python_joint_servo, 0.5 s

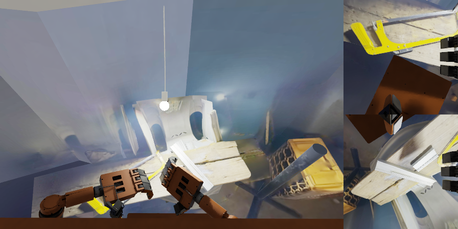R joints 95 -86 -139 -74 -148 0 118, 347 -70 129, 11 -55 -83, -99 0 -13, 114, tips -129 -30 147, -227 -163 111, -203 -195 108, -176 -221 96. L joints -63 -85 -100 96 -80 -67 -78, 263 217 139, -35 39 -85, 88 -18 -44, 121, tips -132 38 143, -216 177 107, -192 209 104, -161 232 94. Torso joints 641. Base. Camera 84 -1 981, 66 0 -75, 0 -100 0
right.servo_j([1.658, -1.499, -2.419, -1.289, -2.591, 0.001, 2.052])
right.gripper.move(0.114)
right.move_thumb(-0.129, -0.030, 0.147)
right.move_index(-0.227, -0.163, 0.111)
right.move_middle(-0.203, -0.195, 0.108)
right.move_ring(-0.176, -0.221, 0.096)
left.servo_j([-1.096, -1.481, -1.739, 1.672, -1.401, -1.168, -1.353])
left.gripper.move(0.121)
left.move_thumb(-0.132, 0.038, 0.143)
left.move_index(-0.216, 0.177, 0.107)
left.move_middle(-0.192, 0.209, 0.104)
left.move_ring(-0.161, 0.232, 0.094)
torso.move(0.641)
base.move(0.000, 0.000, 0.000)

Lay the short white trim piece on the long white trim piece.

right.move_index(-0.227, -0.162, 0.111)
right.move_middle(-0.203, -0.194, 0.109)
right.move_ring(-0.175, -0.220, 0.096)
left.move_thumb(-0.131, 0.038, 0.143)
left.move_ring(-0.160, 0.232, 0.094)
base.move(0.025, 0.004, 0.002)
